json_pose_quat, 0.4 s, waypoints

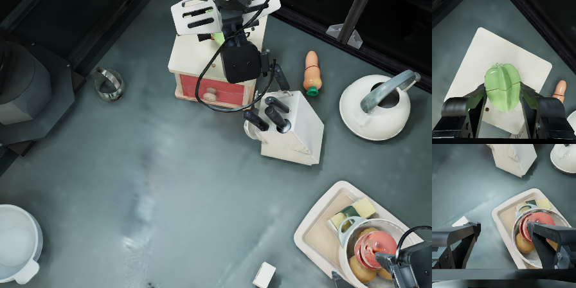R 21 -186 125, 37 59 -72, 78 -62 -11, 63. L 249 168 143, 23 15 -96, 72 -69 7, 43. Camera -105 -37 704, 29 18 -94, 52 -85 0
{"right": {"position": [0.021, -0.186, 0.125], "rotation": [0.205, -0.844, -0.384, -0.313], "gripper": 0.063}, "left": {"position": [0.249, 0.168, 0.143], "rotation": [0.023, -0.909, -0.393, -0.137], "gripper": 0.043}}

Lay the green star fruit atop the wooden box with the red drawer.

{"right": {"rotation": [0.206, -0.844, -0.384, -0.314]}, "left": {"position": [0.252, 0.173, 0.134], "rotation": [0.033, -0.906, -0.398, -0.138], "gripper": 0.000}}
